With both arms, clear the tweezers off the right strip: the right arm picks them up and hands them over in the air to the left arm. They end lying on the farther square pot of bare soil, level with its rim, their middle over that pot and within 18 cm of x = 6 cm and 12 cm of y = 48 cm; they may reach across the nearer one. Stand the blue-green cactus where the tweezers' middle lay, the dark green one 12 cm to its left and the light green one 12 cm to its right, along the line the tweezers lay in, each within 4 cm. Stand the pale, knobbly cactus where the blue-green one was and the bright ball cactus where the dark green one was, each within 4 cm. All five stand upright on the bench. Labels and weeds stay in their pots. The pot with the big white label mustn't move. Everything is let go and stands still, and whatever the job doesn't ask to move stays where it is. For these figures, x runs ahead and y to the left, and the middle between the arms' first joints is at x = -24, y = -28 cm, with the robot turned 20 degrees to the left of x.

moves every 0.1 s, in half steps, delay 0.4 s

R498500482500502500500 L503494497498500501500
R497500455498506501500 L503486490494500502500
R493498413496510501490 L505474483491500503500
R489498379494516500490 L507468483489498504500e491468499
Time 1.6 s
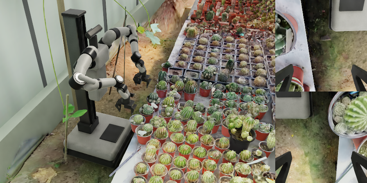C534 R482779600496600502594504466089e417690564 L510778682495600499407496535089e483690753

R482496354492520503485e457452509 L508460476485498505491e489462500
R480496348495520504491e465460510 L522450473482498502491
R485492344494518502485 L528444467479498501487
R484490347494518500491 L528444465478496504493
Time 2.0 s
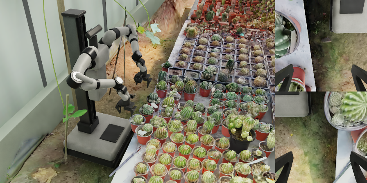C534 R482779592497600502593504464082e413687564 L510775680493600495407495535089e483688753

R479496350494518502486 L528446458477498506489
R473502352496520506491 L530450453475498507493e501480491
R478518355495520504484 L528456452474498509487e507484489
R480534361495520504489 L533456448472498506492
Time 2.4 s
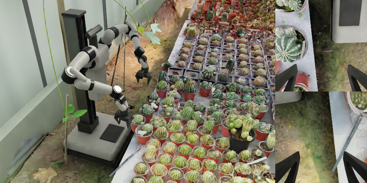C534 R480778563496600500588504453062e407681565 L513766674489598482407496536075e481683753

R482570383498516505490 L527464446472498506488
R484592402499510504500 L527474450475498507493
R488614430 L522482454478498510491
R489624446 L518484455479498507500
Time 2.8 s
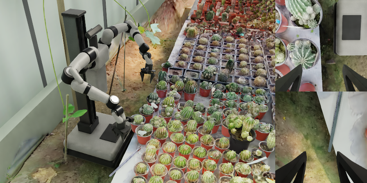C534 R476779533494600496580503440042e408683564 L519757665485592465406498534059e481680753

R496614470 L514488463483500506494
R498596484 L513492470487500505500
R501564491 L510492480491500503500
R503540490 L505494483492500503500
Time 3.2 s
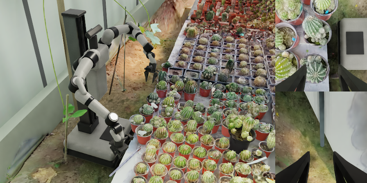C534 R473797514491600496576504435035e416697562 L524752656482585450406500534047e485683751

R501516491 L502494489
R502502489 L502496493
R501496491 L501496496
R501496491 L501496497
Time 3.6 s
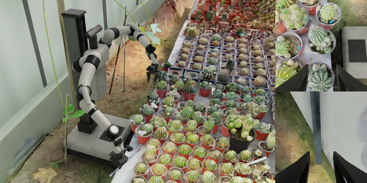C534 R473814511490599497576506435035e423711563 L527751651480580444406501534042e487686750

R501496491 L501496497
R501496491
R499496492
R498498494
R499498496
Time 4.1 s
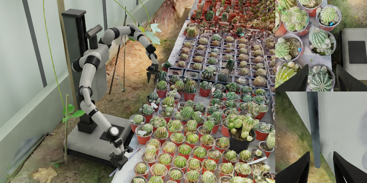C534 R473816511491600497576505435035e424713563 L527750651480579443406501534042e487686750

hold
hold
R501502502501500497500
R503502508
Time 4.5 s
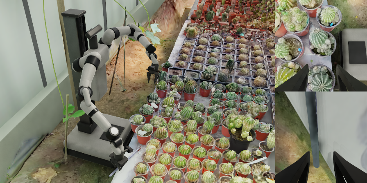C534 R473816510491600496576505435035e424713563 L527750650480579442406501533042e487686750

R501504510503500497500
R499504509
R498506511504500499500
R501506515
R502508516506498498500
R498506511
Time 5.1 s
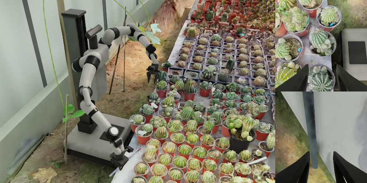C534 R474816511493600497576503435035e424713563 L527750650480579442406501533042e487686750

R496508512
R496506512504500499500
R501506515
R498508513
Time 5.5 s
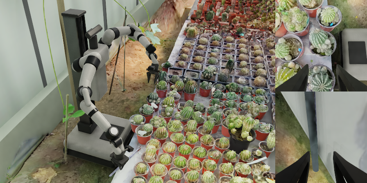C534 R475816512494600498576503436035e424713563 L527750650480579442406501533042e487686750

R496508514504500499500
R497510516506500498500
R495510517
R496508514504498499500
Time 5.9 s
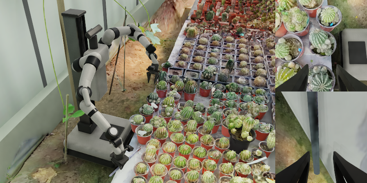C534 R475816513496600500577503436035e423713563 L527750650480579442406501533042e487686750

R497510510
R494514506
R496516506
R497512503
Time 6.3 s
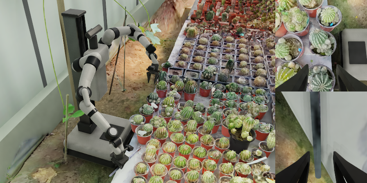C534 R475817515498600502577503436035e423713563 L527750650480579442406501533042e487686750

R499512504
R502512506
R501512504
R501514504
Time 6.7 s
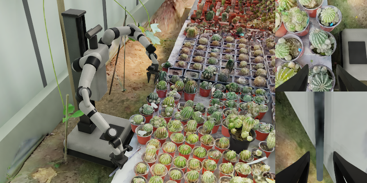C534 R474819515497600502577503437035e422714563 L527750650480579442406501533042e487686750

R502514506
R500514506
R499514504
R500500500
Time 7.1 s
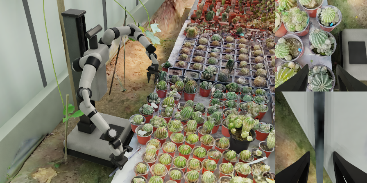C534 R474820515498600502577503437035e423715564 L527750650480579442406501533042e487686750

R500500500
hold
hold
R499502504500500500467
